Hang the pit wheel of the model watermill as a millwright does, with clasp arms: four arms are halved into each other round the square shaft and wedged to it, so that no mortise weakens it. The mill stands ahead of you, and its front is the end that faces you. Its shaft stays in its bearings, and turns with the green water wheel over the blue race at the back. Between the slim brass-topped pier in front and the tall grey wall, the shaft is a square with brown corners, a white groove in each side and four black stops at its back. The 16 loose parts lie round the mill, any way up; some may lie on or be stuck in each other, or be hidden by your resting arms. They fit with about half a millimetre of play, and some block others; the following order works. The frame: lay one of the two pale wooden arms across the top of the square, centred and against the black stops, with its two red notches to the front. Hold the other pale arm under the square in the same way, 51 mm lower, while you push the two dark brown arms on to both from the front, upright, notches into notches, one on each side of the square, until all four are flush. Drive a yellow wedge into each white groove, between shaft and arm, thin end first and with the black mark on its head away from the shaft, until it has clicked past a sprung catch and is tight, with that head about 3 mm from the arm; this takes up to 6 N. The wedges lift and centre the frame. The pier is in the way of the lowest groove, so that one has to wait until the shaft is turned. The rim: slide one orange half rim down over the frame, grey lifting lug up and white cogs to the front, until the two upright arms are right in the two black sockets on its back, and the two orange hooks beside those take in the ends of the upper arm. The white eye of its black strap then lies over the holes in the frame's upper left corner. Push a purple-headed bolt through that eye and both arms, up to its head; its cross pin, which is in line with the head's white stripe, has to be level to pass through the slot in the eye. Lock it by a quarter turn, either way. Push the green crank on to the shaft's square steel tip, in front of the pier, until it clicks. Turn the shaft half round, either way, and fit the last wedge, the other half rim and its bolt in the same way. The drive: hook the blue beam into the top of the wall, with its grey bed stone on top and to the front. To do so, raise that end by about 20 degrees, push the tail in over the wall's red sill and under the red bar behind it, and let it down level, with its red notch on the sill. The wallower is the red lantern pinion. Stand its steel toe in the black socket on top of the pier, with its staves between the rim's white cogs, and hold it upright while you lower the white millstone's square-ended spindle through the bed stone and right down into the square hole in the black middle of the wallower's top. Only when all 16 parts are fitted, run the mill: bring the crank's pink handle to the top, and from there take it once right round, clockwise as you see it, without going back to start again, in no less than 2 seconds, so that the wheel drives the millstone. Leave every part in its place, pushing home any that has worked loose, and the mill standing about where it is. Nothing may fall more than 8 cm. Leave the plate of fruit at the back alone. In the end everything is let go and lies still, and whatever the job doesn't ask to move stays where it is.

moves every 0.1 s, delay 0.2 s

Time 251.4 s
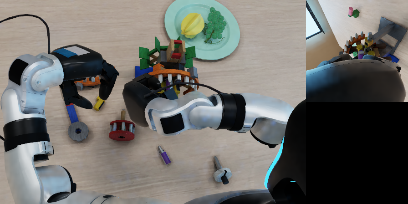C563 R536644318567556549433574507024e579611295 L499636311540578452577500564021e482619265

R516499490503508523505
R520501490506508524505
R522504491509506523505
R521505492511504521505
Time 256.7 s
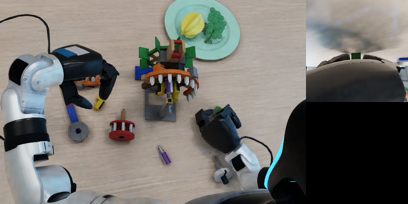C563 R581679326527561575406499535018e605633271 L499636311540578452577500564021e482619265

R502500501500501500486
R500500500500500500486
R500500500500500500486
hold
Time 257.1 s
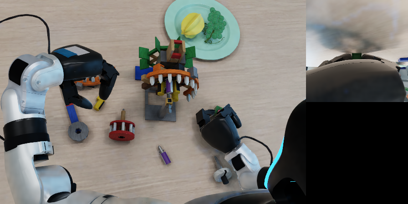C563 R581679326528561575407499536018e606632272 L499636311540578452577500564021e482619265

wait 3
R500489500
R500477500
R490468496501496505490
R477466491501493510490
R469474486502491515490
R464480484503490518490
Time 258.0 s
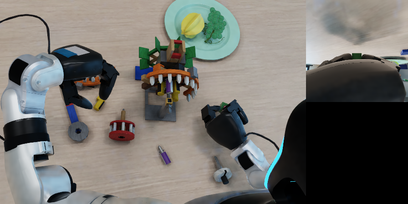C563 R581671325526563574407497535018e611629273 L499636311540578452577500564021e482619265

R462485482504490519490
R462485482505490520490
R463486482505490519490
R464487483505491518490
